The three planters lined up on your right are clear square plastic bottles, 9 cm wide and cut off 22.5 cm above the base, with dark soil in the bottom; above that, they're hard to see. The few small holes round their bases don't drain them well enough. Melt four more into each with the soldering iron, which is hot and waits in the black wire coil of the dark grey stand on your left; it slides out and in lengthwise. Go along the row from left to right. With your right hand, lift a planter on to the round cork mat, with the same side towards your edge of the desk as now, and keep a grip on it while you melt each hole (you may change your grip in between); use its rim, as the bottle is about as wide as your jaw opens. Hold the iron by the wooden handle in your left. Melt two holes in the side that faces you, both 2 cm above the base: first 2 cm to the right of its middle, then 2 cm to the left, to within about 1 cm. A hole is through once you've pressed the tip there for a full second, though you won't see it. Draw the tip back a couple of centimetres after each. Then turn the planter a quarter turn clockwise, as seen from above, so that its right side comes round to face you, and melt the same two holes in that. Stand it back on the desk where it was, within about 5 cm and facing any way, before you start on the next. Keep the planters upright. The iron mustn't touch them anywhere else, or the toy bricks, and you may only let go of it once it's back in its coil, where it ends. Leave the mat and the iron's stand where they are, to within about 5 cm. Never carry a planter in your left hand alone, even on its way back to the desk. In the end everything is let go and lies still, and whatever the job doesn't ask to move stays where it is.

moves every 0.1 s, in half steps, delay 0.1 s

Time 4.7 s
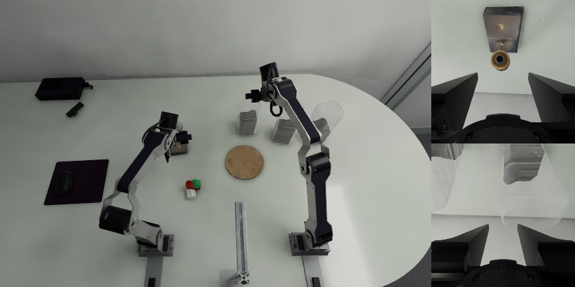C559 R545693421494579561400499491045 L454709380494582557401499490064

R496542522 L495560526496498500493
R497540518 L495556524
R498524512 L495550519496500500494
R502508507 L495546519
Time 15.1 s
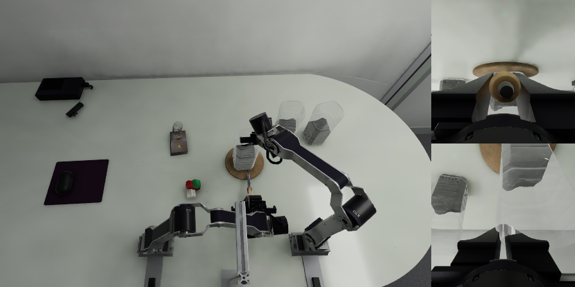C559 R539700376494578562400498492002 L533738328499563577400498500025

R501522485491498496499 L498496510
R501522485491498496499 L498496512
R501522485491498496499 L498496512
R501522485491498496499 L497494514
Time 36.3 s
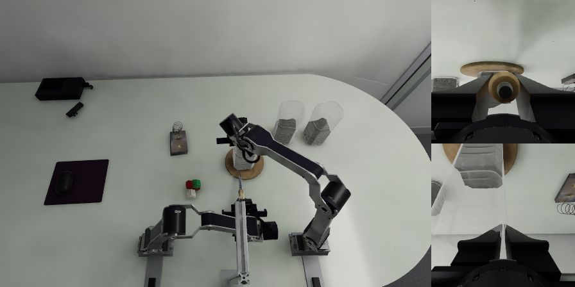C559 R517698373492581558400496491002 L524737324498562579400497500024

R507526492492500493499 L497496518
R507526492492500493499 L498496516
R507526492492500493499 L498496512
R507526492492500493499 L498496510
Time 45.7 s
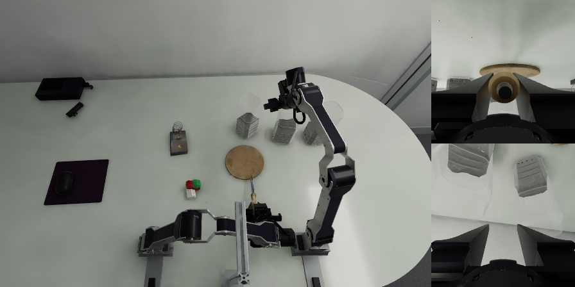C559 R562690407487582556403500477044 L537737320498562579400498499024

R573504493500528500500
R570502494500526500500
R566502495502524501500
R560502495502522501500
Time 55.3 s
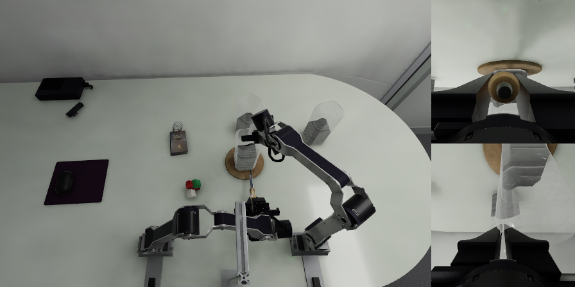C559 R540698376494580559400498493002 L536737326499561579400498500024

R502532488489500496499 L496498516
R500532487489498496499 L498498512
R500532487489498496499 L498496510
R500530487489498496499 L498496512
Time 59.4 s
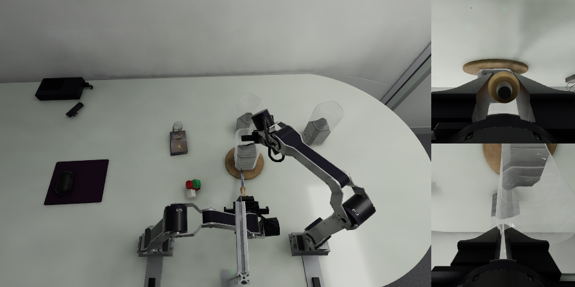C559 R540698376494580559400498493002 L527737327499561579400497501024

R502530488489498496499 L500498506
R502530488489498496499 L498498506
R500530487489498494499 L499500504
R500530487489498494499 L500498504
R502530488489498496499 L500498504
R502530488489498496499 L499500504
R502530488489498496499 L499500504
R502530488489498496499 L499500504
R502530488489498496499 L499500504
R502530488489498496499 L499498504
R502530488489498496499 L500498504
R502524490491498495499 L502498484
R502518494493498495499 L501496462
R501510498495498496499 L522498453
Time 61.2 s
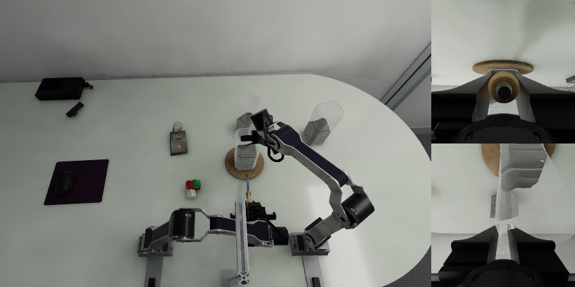C559 R539699376494581558400498493022 L533736321499561579400499499024

R506458485501486496512 L516508491
R506436479504476500500 L504506491
R506428479506470500500 L502504490
R509448488504482500500 L502502490
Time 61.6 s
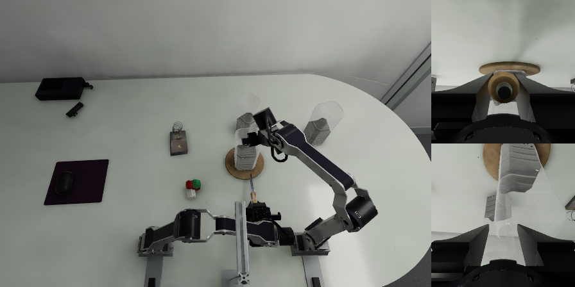C559 R538692371485583555403499475044 L537737321499561579400499499024

R508468495504480500500 L501502492
R503478493503468499500 L502502494
R505482493504464500500 L501502496
R505488493505464498500
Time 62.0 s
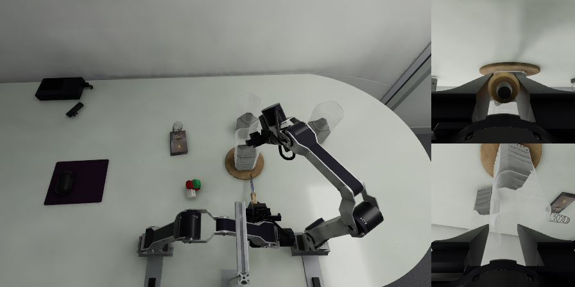C559 R537688369473582551410498455044 L537737320499561579400498500024

R504494495503464497500
R504496495503462499500
R505494498503464499500
R505496498503464499500
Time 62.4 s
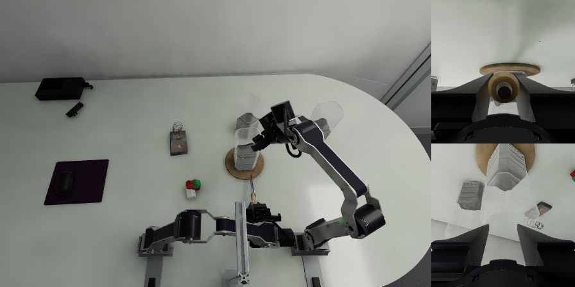C559 R536688367461582543424499435044 L537737320499561579400498500024

R501498496503464499500
R503500499501464496500
R503500499501464496500
R503498499501464498500
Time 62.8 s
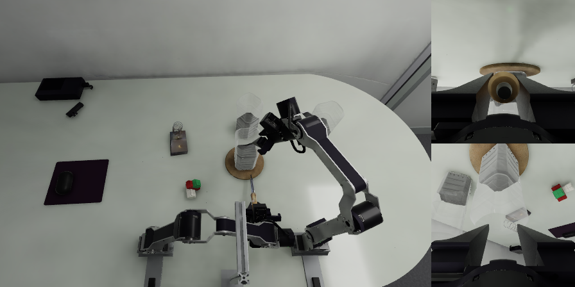C559 R535688365450582529448499414044 L537737320499561579400498500024

R503498499503464499500
R503498499503464499500
R503498499501464496500
R503498499501462496500
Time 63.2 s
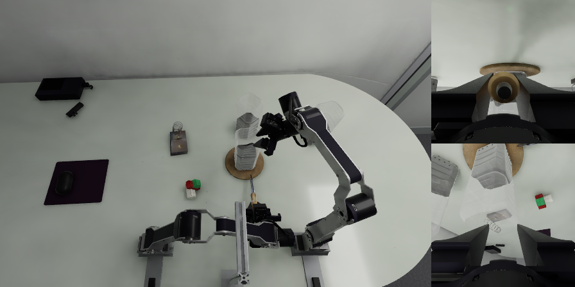C559 R534688363444581516471499404044 L537737320499561579400498500024

R500498500503462499500
R500498500503464499500
R502498501501468498500
R502498501501470498500
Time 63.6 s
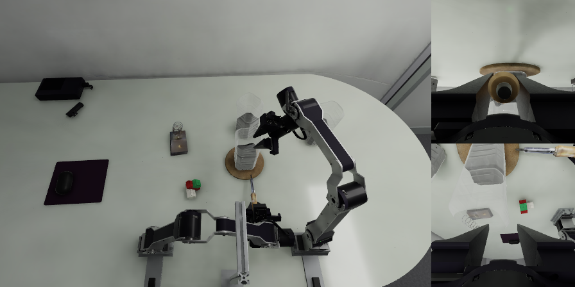C559 R533688361442581501498499400044 L537737320499561579400498500024

R505498504503484499500
R506496507
R507496505
R507496503
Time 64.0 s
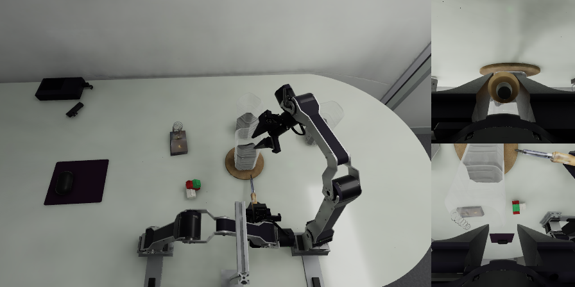C559 R532688361442581494508499400044 L537737320499561579400498500024

R507498503
R507498503
R506498502
R504498501
hold
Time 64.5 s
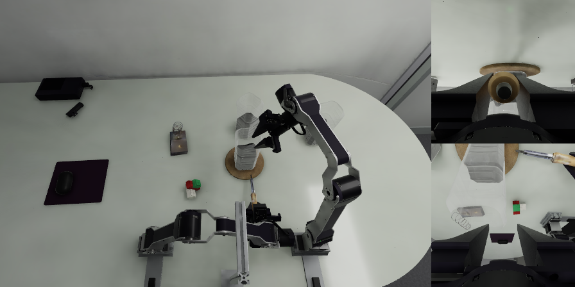C559 R533688361442581495508499400044 L537737320499561579400498500024

hold
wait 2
R494512500
R487524501
R479536499
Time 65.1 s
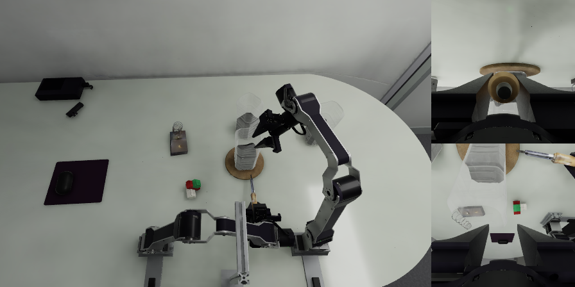C559 R533689362442581496508500400044 L537737320499561579400498500024

R475544497
R476542495499502497500
R480538497
R487522495
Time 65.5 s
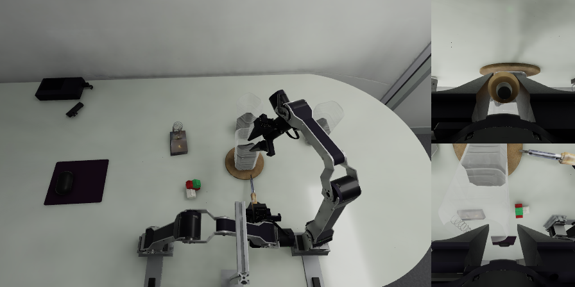C559 R529696362442581496507500400044 L537737320499561579400498500024

R494510498500500500460
R498502499500500500460
R498500499500500500471
R498500499500500500491
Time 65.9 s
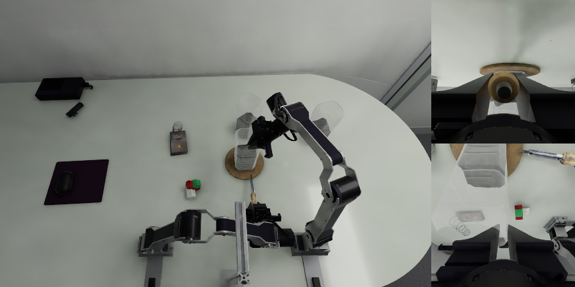C559 R528698361442582495507499400006 L537737320499561579400498500024

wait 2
R497500503
R497486503
R497472503
R497460501
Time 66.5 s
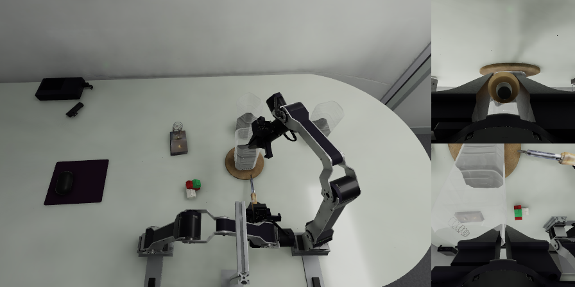C559 R528698361443582495507498400002 L537737320499561579400498500024

R499450502
R496456500504500506499
R495470502504500506499
R496480499502500505499
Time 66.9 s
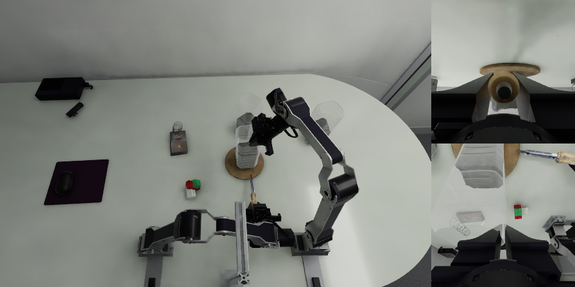C559 R529694362445583495506498400002 L537737320499561579400498500024

R496480499
R497480497
R496480499502500505499
R498484499
R501488498
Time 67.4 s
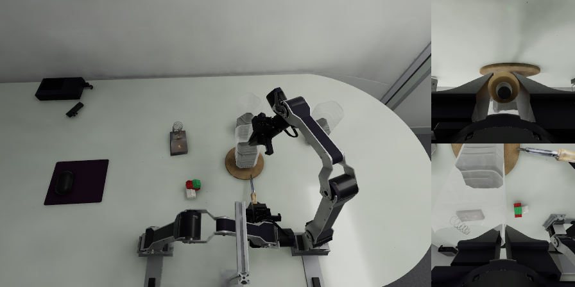C559 R528693362444583495506498400002 L537737320499561579400498500024

R499492497
R498496499
hold
hold
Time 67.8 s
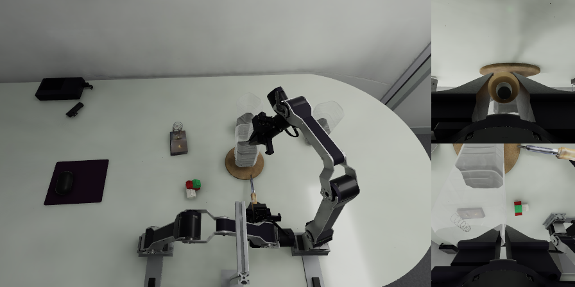C559 R528692361443582496506499400002 L537737320499561579400498500024

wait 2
R496500500500512500499
R493500502500522500499
R489500502503530499499
R486498503504536500499
R485498505504536500499
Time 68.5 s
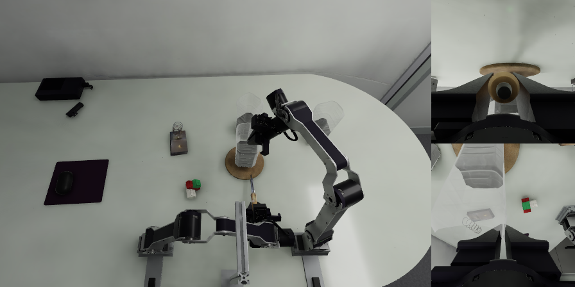C559 R526692362443582505487497401002 L537737320499561579400498500024

R485498505504536500499
R486500510505538498499
R488500510505538498499
R487498512504538500499
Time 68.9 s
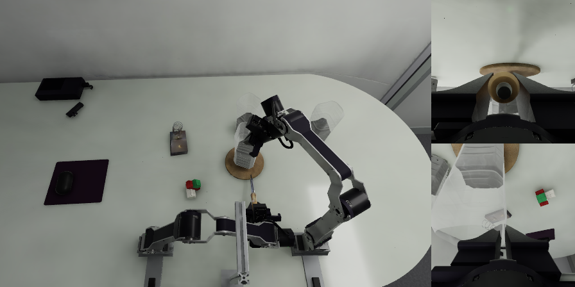C559 R523692363448583520460497408002 L537737320499561579400498500024

R488496515504538500499
R487494517505538498499
R489494517507538498499
R490492520507538498499
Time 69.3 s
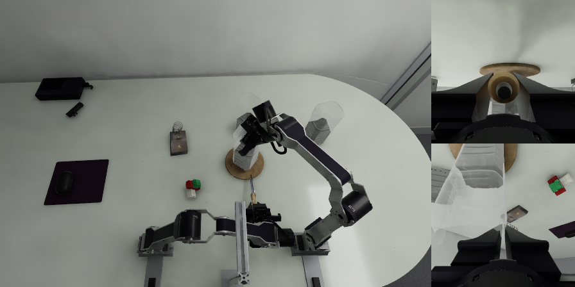C559 R521692365455583533437497423002 L537737320499561579400498500024

R492492521507540498499
R492492522505540498499
R491496524505540498499
R493496525505540498499
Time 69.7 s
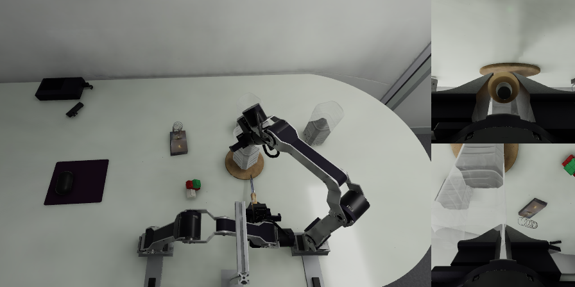C559 R519691368468583546416497446002 L537737320499561579400498500024

R496498522504540495499
R499498525504540495499
R499496525504540495499
R501498526504540495499
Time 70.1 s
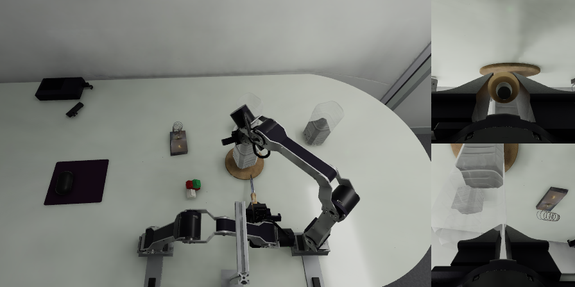C559 R518691371481583552405498469002 L537737320499561579400498500024

R502500524504540495499
R504520518504528495499
R504536512504514495499
R505530508504506495499
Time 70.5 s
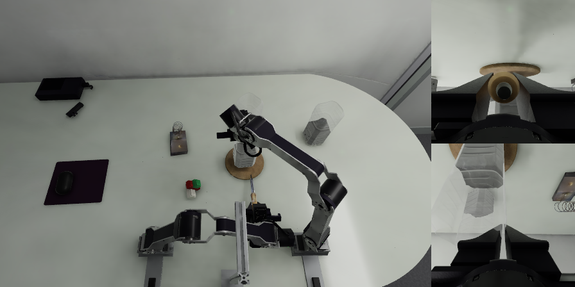C559 R517692374492583555401497490002 L537737320499561579400498500024

R509532505503504493499
R507528505505504493499
R507528505504504495499
R507518503504502495499
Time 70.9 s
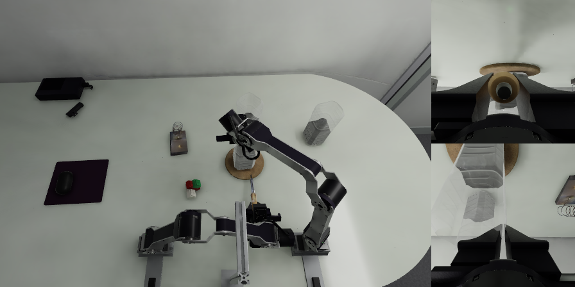C559 R517698374493583555400498491002 L537737320499561579400498500024

R510520502502502494499
R509524499498502493499
R510528497496504492499
R510534495496502494499
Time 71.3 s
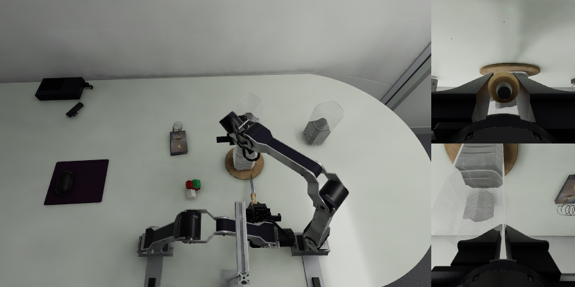C559 R517698374492582556400497491002 L537737320499561579400498500024

R510538491494502493499
R511536493495502492499
R510534495495504492499
R510534495495504492499
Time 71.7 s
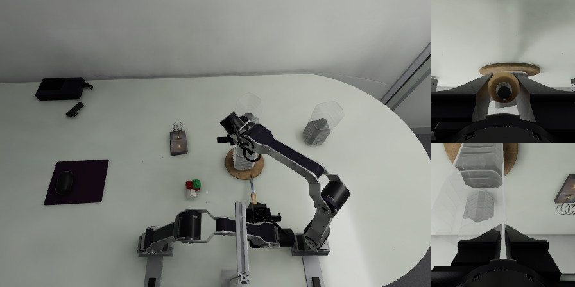C559 R518698373492582557400496491002 L537737320499561579400498500024

R510534497495502492499
R510534497493502491499
R510534497493502491499
R508532496495502492499
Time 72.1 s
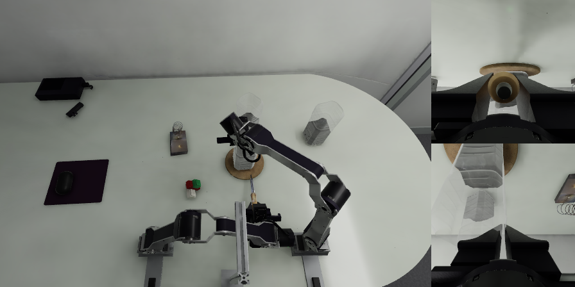C559 R517698373492581557400497491002 L537737320499561579400498500024

R506530496494502493499
R508530496494502493499
R508530496494502493499
R508530496494502493499
R508530495494502493499 L494498515
R508530495492502493499 L491498529
